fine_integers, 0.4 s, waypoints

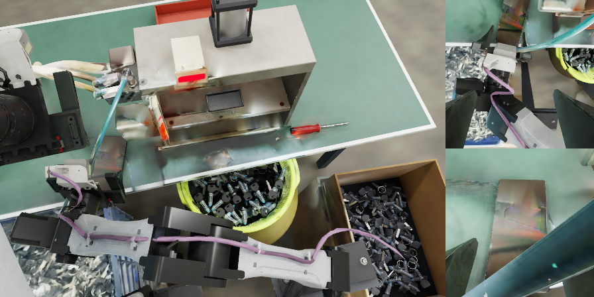R 321 267 38, 93 -19 -31, -20 -98 -1, 87. L 278 235 315, 46 2 -89, 2 -100 -1, 87. Camera 58 26 729, 36 -8 -93, -22 -98 0
32149,26686,3762,24432,-2611,17811,8659,27818,23538,31532,-30402,-199,-7355,8700

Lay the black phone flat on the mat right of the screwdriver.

31964,26668,1191,24567,-2575,17590,8689,27830,23536,31548,-30399,-196,-7370,8700
